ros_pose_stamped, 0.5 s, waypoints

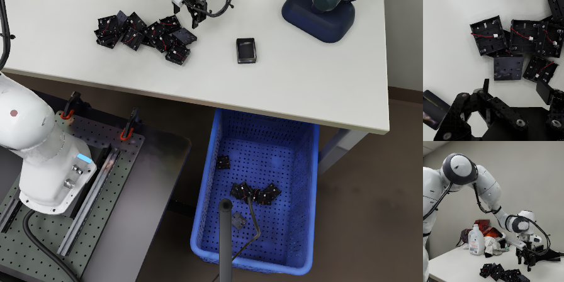R 512 -187 90, -8 8 -99, 46 89 3, 79. Camera -152 -481 831, 37 12 -92, 30 -95 0
pose: {position: {x: 0.5125, y: -0.1873, z: 0.0904}, orientation: {x: -0.235, y: -0.970, z: -0.030, w: 0.049}}
gripper: {position: 0.0785}

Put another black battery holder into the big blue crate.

pose: {position: {x: 0.5016, y: -0.1781, z: 0.0434}, orientation: {x: -0.227, y: -0.971, z: -0.018, w: 0.067}}
gripper: {position: 0.0783}
